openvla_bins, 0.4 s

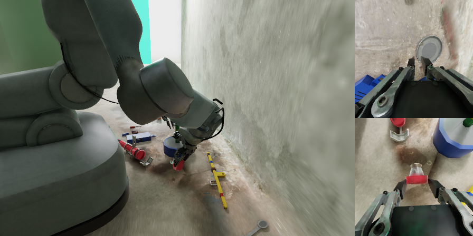R 9 203 842, -31 74 59, 69 -25 68, 55. L -37 63 1246, 30 91 29, 94 -23 -25, 16. Camera 558, 0 -93 -36

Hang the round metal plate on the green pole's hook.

87 121 141 128 128 128 35 128 128 128 128 128 128 40
